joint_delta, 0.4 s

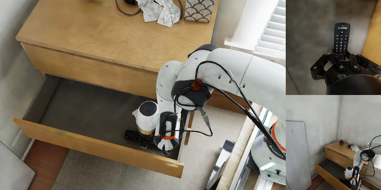R joints -1 95 -2 -86 -22 182 6, 466 17 -421, 1 0 -100, -25 97 0, 51. Camera 207 504 963, 25 -44 -86, -87 -50 0

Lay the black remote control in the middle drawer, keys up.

R494524506525513496479460
